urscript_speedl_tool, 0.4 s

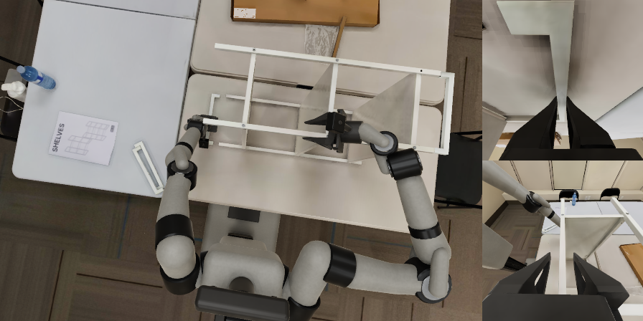R 178 755 146, -86 49 13, 14 0 99, 40. L -153 1287 294, 5 94 34, -99 1 13, 14. Camera 1309, 0 100 9, 100 0 0

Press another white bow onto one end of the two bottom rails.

speedl(in_tool([-0.026, -0.003, 0.063, 0.02, -0.25, 0.00]), a=5) # right
rq_move(141) # right
speedl(in_tool([0.010, -0.008, 0.004, 0.00, 0.00, 0.00]), a=5) # left
rq_move(255) # left
